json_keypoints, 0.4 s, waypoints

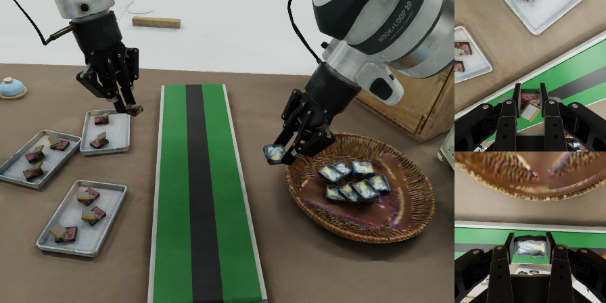R 477 -136 112, -7 42 -90, -99 -16 0, 42. L 572 162 140, -12 -22 -97, 87 -49 0, 25. Camera 6 -17 516, 75 -3 -66, -1 -100 3
{"right": {"points": [484.7, -187.1, 220.4, 507.1, -131.4, 112.0, 446.1, -141.3, 111.9]}, "left": {"points": [586.7, 188.0, 256.0, 591.8, 151.1, 139.7, 552.4, 172.9, 139.7]}}

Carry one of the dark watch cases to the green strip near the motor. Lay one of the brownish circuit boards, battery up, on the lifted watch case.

{"right": {"points": [460.4, -85.9, 221.8, 466.6, -34.3, 113.1, 445.5, -35.9, 113.2]}, "left": {"points": [460.1, 110.1, 262.5, 467.4, 79.9, 146.2, 447.6, 82.0, 146.1]}}
